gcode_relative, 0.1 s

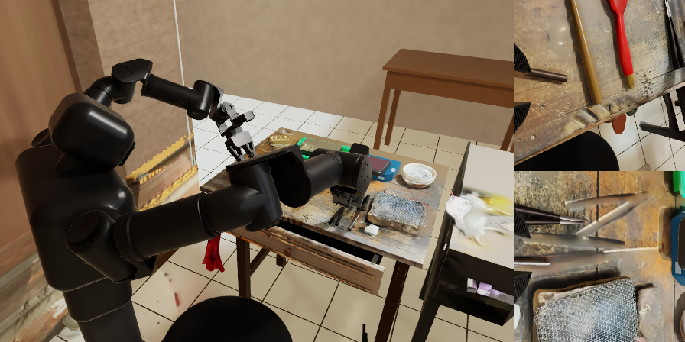R 696 -243 79, 57 28 -77, 44 -90 0, 27. L 562 103 72, 9 -66 -74, -99 -14 0, 24. Camera -58 -822 765, 48 70 -53, 82 -57 0

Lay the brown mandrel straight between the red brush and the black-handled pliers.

T1 G91 G1 X0.0 Y0.0 Z0.0 A0.0 B0.0 C0.0 S26.3
T2 G91 G1 X-4.1 Y7.6 Z6.0 A-0.1 B-0.3 C1.6 S24.4
